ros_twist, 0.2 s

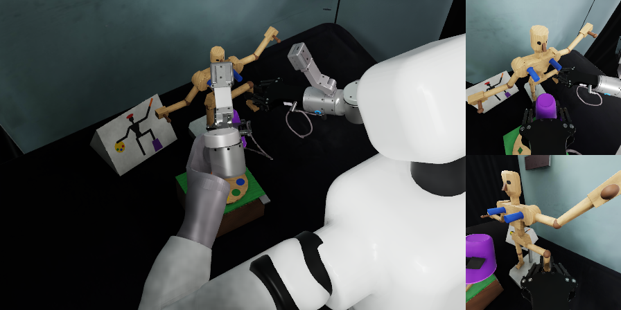R 578 -53 147, 75 61 -26, 64 -76 7, 15. L 481 55 181, 68 -39 -62, -42 -90 11, 53. Camera -246 435 1118, 55 -29 -79, -46 -89 1

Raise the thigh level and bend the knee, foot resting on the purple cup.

right_twist: {linear: {x: 0.000, y: -0.001, z: -0.006}, angular: {x: 0.00, y: 0.00, z: 0.00}}
right_gripper: {position: 0.000}
left_twist: {linear: {x: 0.000, y: 0.000, z: 0.000}, angular: {x: 0.00, y: 0.00, z: 0.00}}
left_gripper: {position: 0.042}
